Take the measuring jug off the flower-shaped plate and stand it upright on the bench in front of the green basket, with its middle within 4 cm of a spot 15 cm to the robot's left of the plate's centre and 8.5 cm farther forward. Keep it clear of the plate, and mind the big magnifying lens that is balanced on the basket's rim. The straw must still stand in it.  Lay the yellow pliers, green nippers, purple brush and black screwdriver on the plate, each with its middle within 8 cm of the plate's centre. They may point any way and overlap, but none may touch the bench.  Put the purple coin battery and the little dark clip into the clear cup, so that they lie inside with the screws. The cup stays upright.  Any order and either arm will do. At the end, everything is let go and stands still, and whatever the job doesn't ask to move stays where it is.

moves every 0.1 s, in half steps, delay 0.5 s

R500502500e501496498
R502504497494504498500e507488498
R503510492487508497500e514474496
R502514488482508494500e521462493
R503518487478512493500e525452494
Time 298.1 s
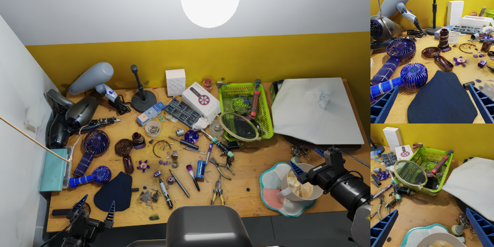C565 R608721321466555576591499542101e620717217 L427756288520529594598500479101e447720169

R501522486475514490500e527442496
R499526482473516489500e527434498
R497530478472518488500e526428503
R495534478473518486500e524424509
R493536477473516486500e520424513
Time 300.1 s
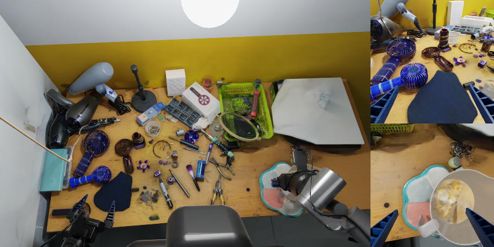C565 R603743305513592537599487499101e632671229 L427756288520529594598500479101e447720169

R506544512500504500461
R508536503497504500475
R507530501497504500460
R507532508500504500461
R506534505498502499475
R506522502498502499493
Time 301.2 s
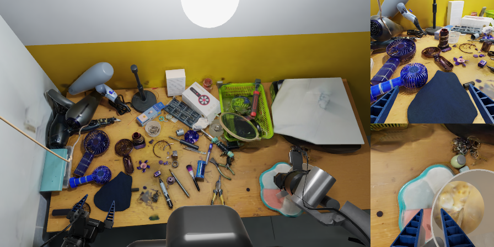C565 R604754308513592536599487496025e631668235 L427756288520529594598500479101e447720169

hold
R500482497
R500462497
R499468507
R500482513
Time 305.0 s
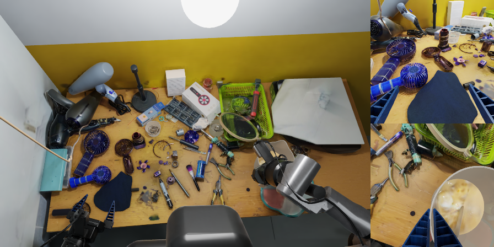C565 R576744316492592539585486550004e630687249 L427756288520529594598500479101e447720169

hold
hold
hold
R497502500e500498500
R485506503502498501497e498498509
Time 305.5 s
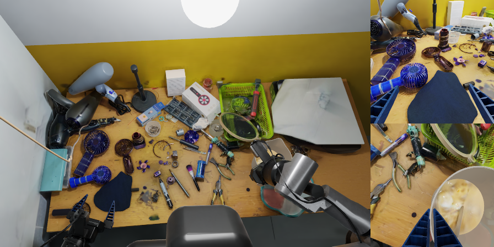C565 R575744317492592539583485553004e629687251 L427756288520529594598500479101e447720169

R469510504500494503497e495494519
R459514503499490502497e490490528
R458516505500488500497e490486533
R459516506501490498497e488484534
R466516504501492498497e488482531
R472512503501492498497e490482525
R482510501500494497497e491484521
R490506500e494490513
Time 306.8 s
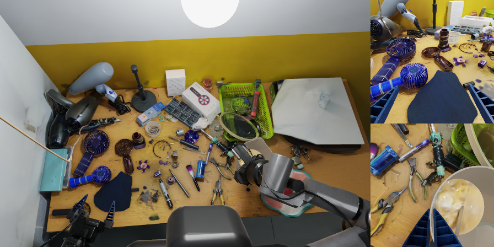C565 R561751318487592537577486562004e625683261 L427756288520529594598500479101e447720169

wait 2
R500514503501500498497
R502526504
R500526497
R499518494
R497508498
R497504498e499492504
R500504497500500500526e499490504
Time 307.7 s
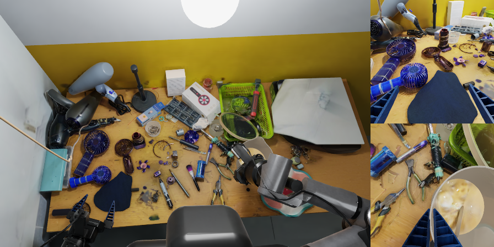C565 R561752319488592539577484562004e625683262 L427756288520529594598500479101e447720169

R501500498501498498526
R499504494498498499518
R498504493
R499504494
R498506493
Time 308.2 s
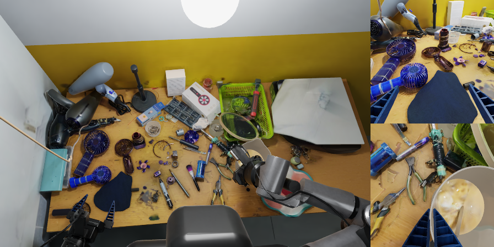C565 R561755319488592538577484562007e625684262 L427756288520529594598500479101e447720169

R498506493
R500458487
R502410481
R502430497
R500478503
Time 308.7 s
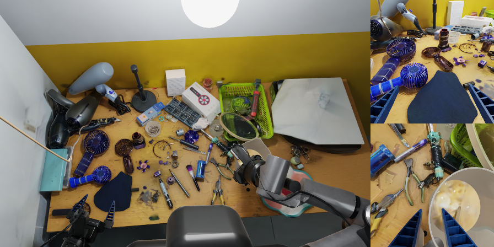C565 R561754320488591539577483562029e625682262 L427756288520529594598500479101e447720169

R499504494
R498504493
R498504493
R499504494
R498506493
R498506493
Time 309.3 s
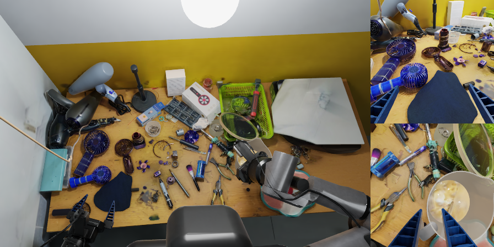C565 R562743318488591539577483562029e625676261 L427756288520529594598500479101e447720169

R498506493
R498506493
R498506493
R498506493
R498506493
R499504494
R501504496
R500502497
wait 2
R488502508499498502500e494506511
R460500532498490506500e481520536
R427496560498480509500e463530565
R406494571499474507500e445526582
R407494562499474504500e441516578
R435494540500482503500e456504552
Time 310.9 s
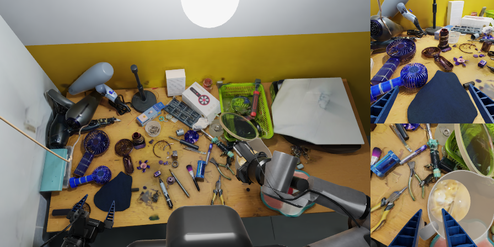C565 R561743318488592538577484562029e624677263 L427756288520529594598500479101e447720169

R472496519502494501500e480500522
R495498506
hold
hold
hold
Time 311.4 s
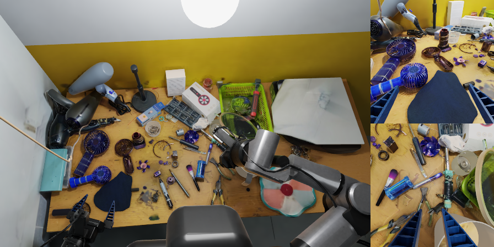C565 R543743331477591533564489576029e615682277 L427756288520529594598500479101e447720169

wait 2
R496502502e496502505
R483510512499498502500e487508513
R466520524496494505500e474514523
R450528534495490506500e461520533
R438538540494488508500e451526540
R427548544492488507500e438528543
R424554544495488503500e428528545
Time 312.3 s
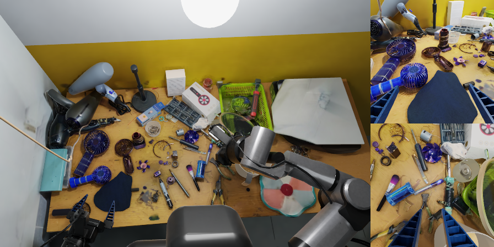C565 R540743333476591533563489577029e612683280 L427756288520529594598500479101e447720169

R420558543499486502500e422526540
R424560542500484500500e419522535
R430560537500484497500e417520531
R437554531502486494500e420516523
R443548526505488494500e428512517
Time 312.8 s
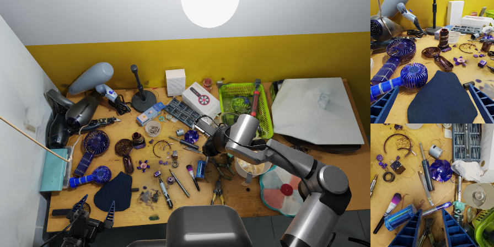C565 R525753343469591526555495583029e600688289 L427756288520529594598500479101e447720169

R456538524505488494500e440510511
R471528518504490495500e454506507
R481514511e475504503
R492506504e492502501
hold
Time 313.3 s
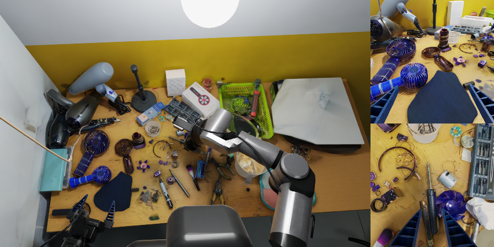C565 R507768353467592523543493590029e580694297 L427756288520529594598500479101e447720169

hold
hold
hold
R500526500500498500500
R499546502501494498500
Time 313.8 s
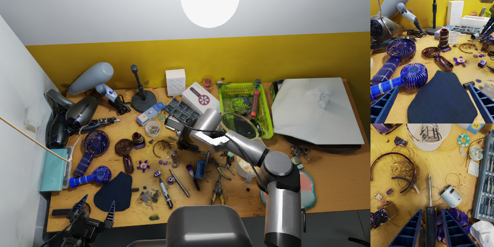C565 R502773356469592523538490592029e571696299 L427756288520529594598500479101e447720169

R504546498
R502526497
R503514500
R501508498500500500471
R501506498500500500471
R501504498499500502482
R501504498499500502482
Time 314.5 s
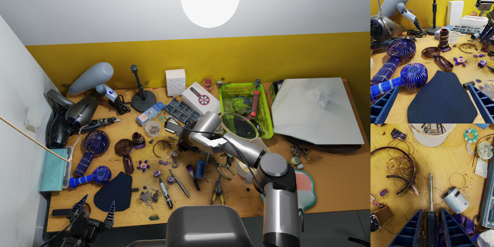C565 R501779356468592523535489593029e570698298 L427756288520529594598500479101e447720169

R502504497500500500482
R502470494
R503436490
R501448498
R498478503
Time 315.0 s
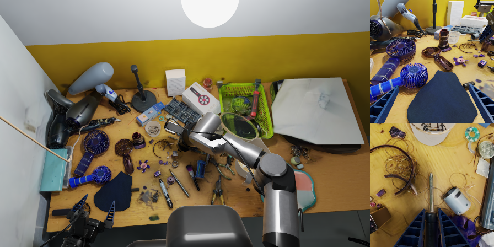C565 R501780356468592523535489593019e570699298 L427756288520529594598500479101e447720169

hold
hold
R512492502e510494500
R538470507499504502490e534480499
R571440513500508503490e563462494
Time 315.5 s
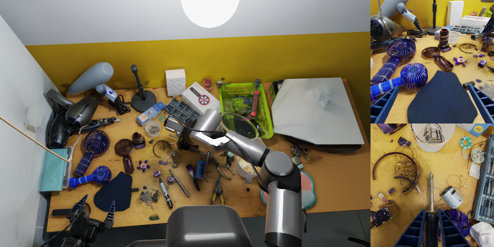C565 R501772355468592523535489593019e573695299 L427756288520529594598500479101e447720169

R597414513500510503490e586446484
R612396504502510504490e599434471
R616390492503508502490e604430460
R611396479503508502490e597432449
R593410469503506502490e582442445
R573430469503504500490e561456452
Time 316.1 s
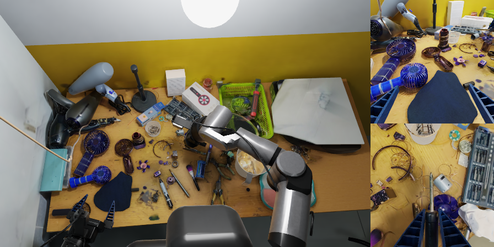C565 R511764356468592523538491592019e581690297 L427756288520529594598500479101e447720169

R545456479e536472467
R516480492e514488486
R504496498
hold
hold
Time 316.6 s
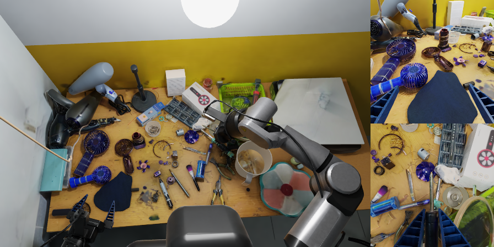C565 R538740351467591525545491589019e604674287 L427756288520529594598500479101e447720169

hold
R516502500500502500490e508498493
R556508501500506500490e526492474
R608516499500510500490e548488449
R654522492500514500490e561482426
R677520482500518500490e562478412
R682516473501522498490e556476404
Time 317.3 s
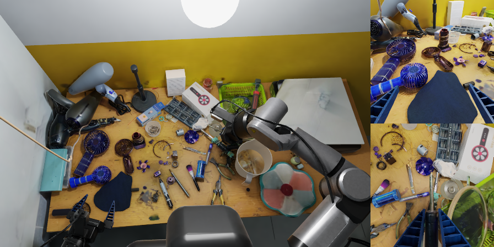C565 R542736349468591526545490589019e609671282 L427756288520529594598500479101e447720169

R669510471504524498490e543476407
R637506469506520499490e531478422
R588502476504512498490e517486450
R537502489501506498490e506494479
R505502497
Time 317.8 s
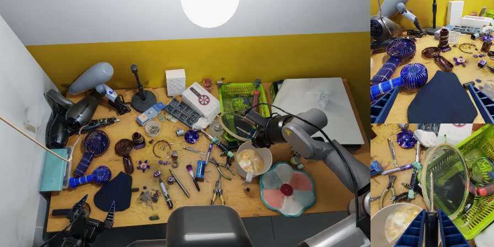C565 R574739347469590531553489584019e620667268 L427756288520529594598500479101e447720169

hold
hold
hold
R506516492499500502490e501502498
R527560473496502502490e506508489
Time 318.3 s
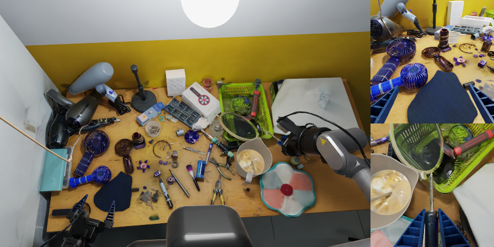C565 R598740342474589537562486577019e626663253 L427756288520529594598500479101e447720169

R556612442492506501490e511512480
R582642412489510501490e512512472
R597642393488512496490e511510470
R597618393489514491490e508504473
R567574423492510494490e505500481
R530532462495506496490e501500493
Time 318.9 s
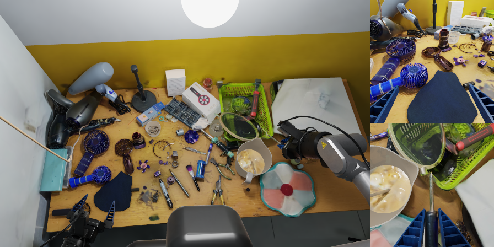C565 R601747339473589537562487577019e627664252 L427756288520529594598500479101e447720169

R507508491
hold
hold
hold
hold
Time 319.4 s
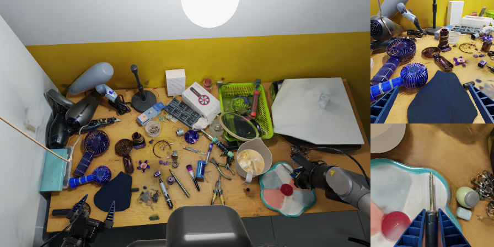C565 R619774319479592533568489572019e629666246 L427756288520529594598500479101e447720169

R500514500
R500528500
R500528497
R502518497
R501508498500500500514
R501504498499500502511
R500504497499500502508
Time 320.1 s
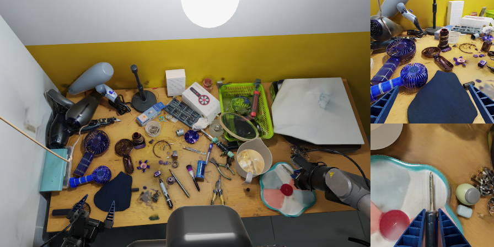C565 R620775319480592534569489572019e629666246 L427756288520529594598500479101e447720169

R501504498
hold
hold
R498480499
R498456499
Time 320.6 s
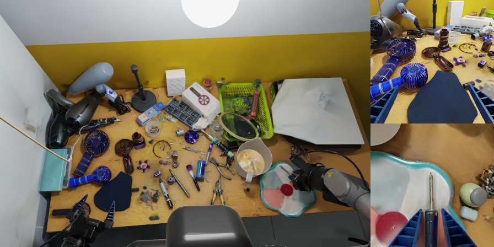C565 R620778319479592534569489572028e629667247 L427756288520529594598500479101e447720169

R501458506501500498524
R501476506501500498524
R497492500500498500513
R499496502
R499498502
R500498503
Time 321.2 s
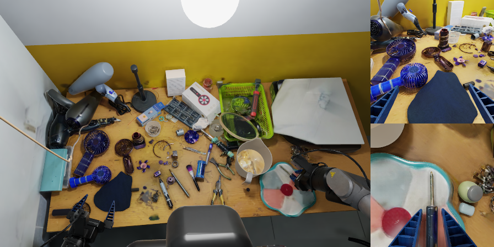C565 R620774318479592533569490572034e629666245 L427756288520529594598500479101e447720169

R500496503
R500498503
hold
hold
R484488500500496503500e500496497
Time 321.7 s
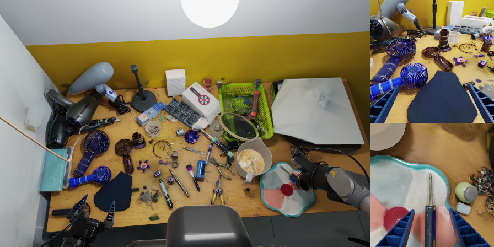C565 R620772318479592533568490572052e629664244 L427756288520529594598500479101e447720169

R444462494499486507500e497484488
R395428481497470510500e496472476
R365400462495456509500e493462467
R362386436495448503500e491456457
R380392407495442493500e487454452
R412408392495442483500e484458449
R446432394495448478500e485464455
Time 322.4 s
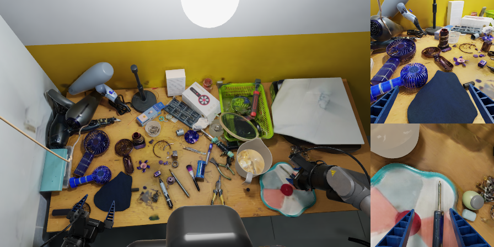C565 R612767316474592530563493577052e629662242 L427756288520529594598500479101e447720169

R474454413496460479500e487474464
R491474447498476483500e492484478
R498490480501490493500e496494492
R501498496
hold
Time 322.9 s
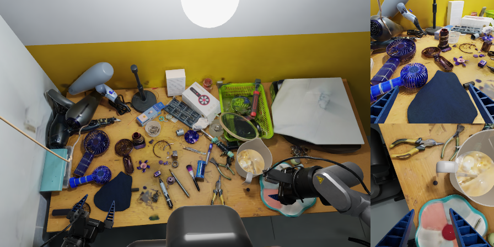C565 R583742294469595508520498598052e626652232 L427756288520529594598500479101e447720169

hold
hold
R496504502500498500500e502504507
R489512507500490500500e508514519
R478524515500480503500e513526538
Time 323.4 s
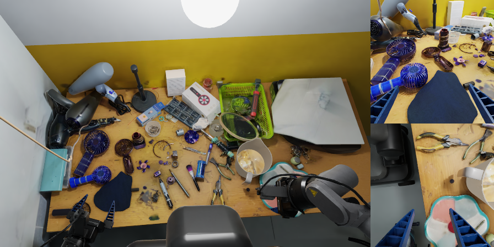C565 R581737285477597502504499600052e625649228 L427756288520529594598500479101e447720169

R467534522502472504500e516536554
R456544526503462505500e514544570
R444552529505454504500e507550585
R436558529506448502500e497552600
R428560527506440499500e484550607
R425564524505438497500e469546613
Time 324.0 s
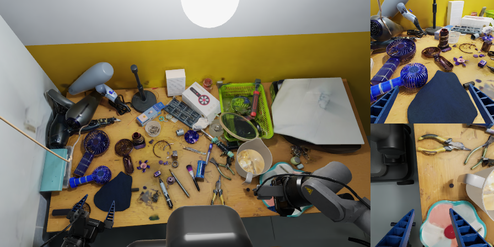C565 R578741287476597501494498600052e626653234 L427756288520529594598500479101e447720169

R423562520508434493500e453538614
R427560518510432490500e440530608
R432556515512432489500e432524599
R440552514513436487500e425516588
R449546513513440487500e423510574
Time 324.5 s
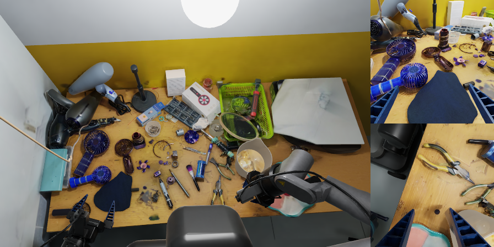C565 R563755294476597494450493586052e625665256 L427756288520529594598500479101e447720169

R459538510511446486500e426504561
R468530511510456487500e434502547
R478522508509468489500e451500533
R488512506505482494500e469500519
R496504502501492498500e488500506
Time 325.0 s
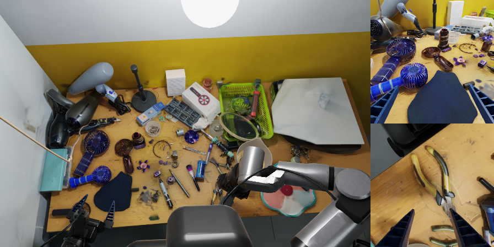C565 R547770299490599494409494541052e610672281 L427756288520529594598500479101e447720169

hold
hold
hold
hold
R500506503
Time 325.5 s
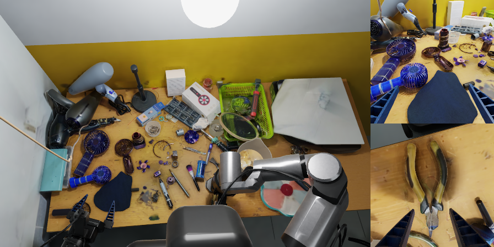C565 R541776301500600499401500512052e597672291 L427756288520529594598500479101e447720169

R501512506500498500500
R502522501
R501532498
R501526496e504538501
R501516496e508534499
R497506495499500502460
R500502497500500500460
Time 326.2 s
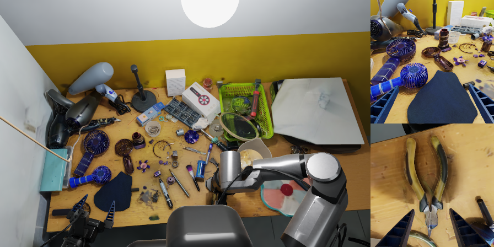C565 R541777302499600500401499511052e597673291 L427756288520529594598500479101e447720169

R500500500500500500462
R500500500500500500463
R500500497500500500463
R497476488
R495452478
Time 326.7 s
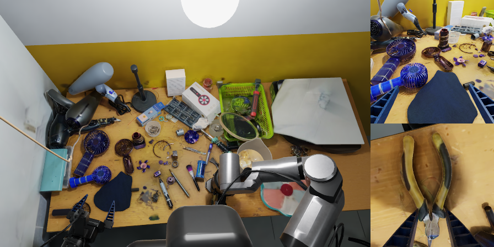C565 R541781302500600499401500510038e597678291 L427756288520529594598500479101e447720169

R492464488
R496488499
hold
hold
R505488504e502492497
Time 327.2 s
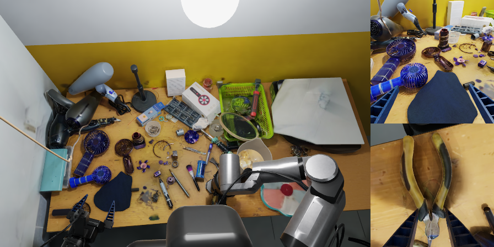C565 R541779300500600499401500511038e598677291 L427756288520529594598500479101e447720169

R517460514501496498490e516474487
R530426526504490498490e530456472
R535398530506488499490e541442458
R537382524506486502490e545436446
R533380513506482505490e547440438
R529390502506482505490e541452438
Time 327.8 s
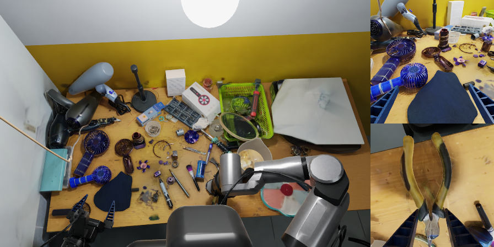C565 R541774300500600499400500510038e600673289 L427756288520529594598500479101e447720169

R519412495506486505490e533466449
R511446496505490504490e519480467
R503478500e508492486
R500494500
hold
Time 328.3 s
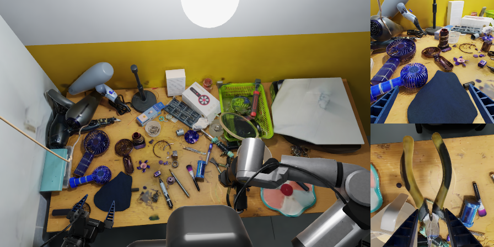C565 R551748303499600501400499495038e609660279 L427756288520529594598500479101e447720169

hold
hold
R506498502e504500495
R522498507e512502484
R546498516e524504470
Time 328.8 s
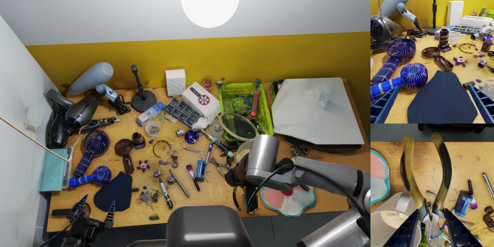C565 R553739303497600504401498489038e614656271 L427756288520529594598500479101e447720169

R568500521500502500490e533506455
R588500518500502500490e538508443
R600500513500500500490e539508434
R605502506e536508429
R605504499e532508428
R600504490500502500490e526508431
R586504484e518508438
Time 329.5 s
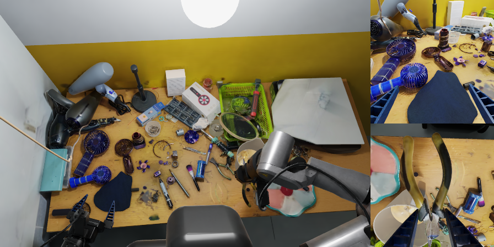C565 R563737306497600504401498486038e619657265 L427756288520529594598500479101e447720169

R568504485e512506453
R543504491e507504472
R519504495e503502490
R506502499
hold
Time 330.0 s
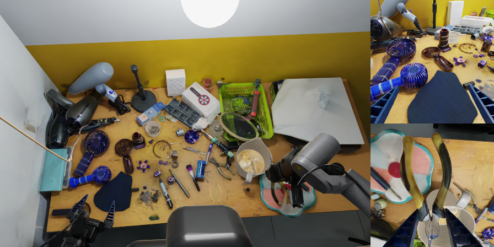C565 R588737306497600505401498484038e626659248 L427756288520529594598500479101e447720169

hold
hold
R506514505500496500490e499500504
R517552514498486499490e498504519
R536602516494478498490e497512533
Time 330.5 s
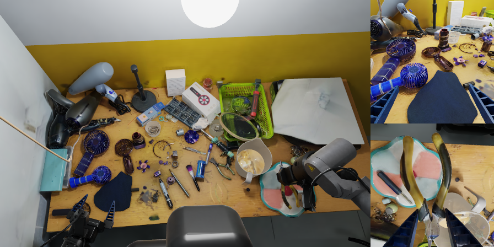C565 R595738305497600505401498485038e628660243 L427756288520529594598500479101e447720169

R553640504492472497490e496522543
R564652484491468495490e497530539
R559638465489472494490e500534533
R540594465491482495490e501526521
R515540481494494498490e500512510
R502508497
hold
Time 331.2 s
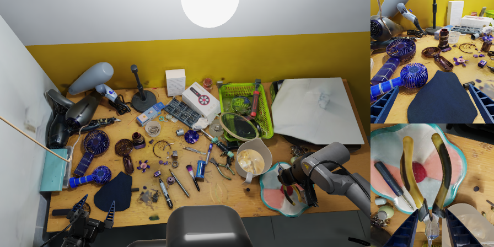C565 R604759309498600504406499466038e627662248 L427756288520529594598500479101e447720169

hold
hold
R499516502
R499530502
R499526494
